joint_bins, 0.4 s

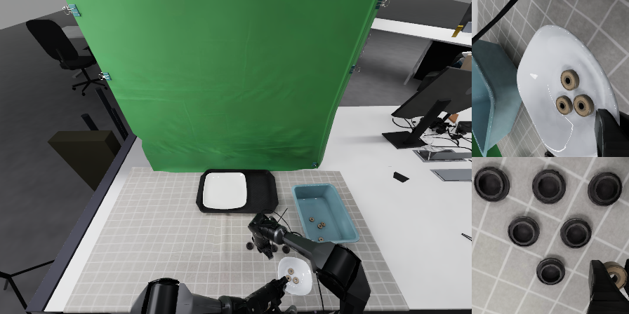R joints 46 107 -76 -6 67 115, 249 -64 72, 2 -12 -99, -90 -43 4, 20. L joints -88 101 -50 95 22 -26, 106 -123 82, 39 -63 -67, -37 55 -75, 3. Camera -48 33 923, 69 1 -72, 0 -100 -2

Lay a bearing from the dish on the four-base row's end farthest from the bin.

129 148 104 130 131 128 20 128 128 128 128 128 128 0
